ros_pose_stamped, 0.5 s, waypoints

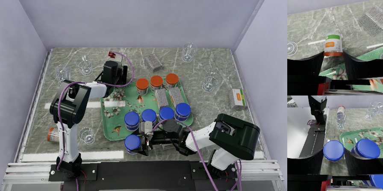R 109 49 83, 0 98 -19, 100 0 0, 70. L 501 133 45, 85 -18 -49, -20 -98 0, 66. Camera -180 23 962, 51 -2 -86, -2 -100 2
right_pose: {position: {x: 0.1085, y: 0.0490, z: 0.0825}, orientation: {x: -0.546, y: -0.544, z: -0.450, w: 0.452}}
right_gripper: {position: 0.0695}
left_pose: {position: {x: 0.5010, y: 0.1332, z: 0.0447}, orientation: {x: 0.860, y: -0.087, z: 0.500, w: 0.053}}
left_gripper: {position: 0.0659}

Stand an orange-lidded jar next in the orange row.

right_pose: {position: {x: 0.1086, y: 0.0488, z: 0.0829}, orientation: {x: -0.543, y: -0.545, z: -0.453, w: 0.450}}
right_gripper: {position: 0.0864}
left_pose: {position: {x: 0.4999, y: 0.1342, z: 0.0507}, orientation: {x: 0.863, y: -0.087, z: 0.494, w: 0.053}}
left_gripper: {position: 0.0252}
